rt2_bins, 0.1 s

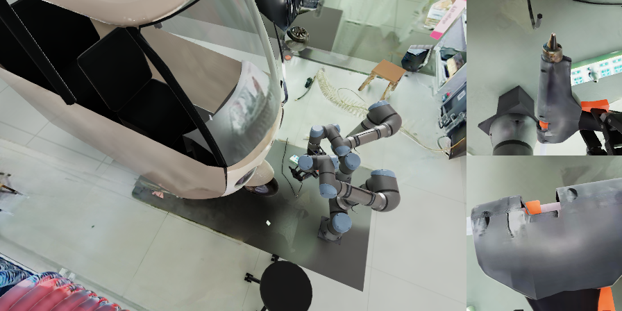R 303 -68 427, -18 18 -97, 71 70 0, 48. L 324 90 604, -22 -43 -88, 84 -54 5, 87. Camera 517 887 1934, 19 -46 -87, -93 -37 0

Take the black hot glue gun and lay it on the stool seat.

0 127 128 137 128 128 126 232 128 127 128 127 129 129 2
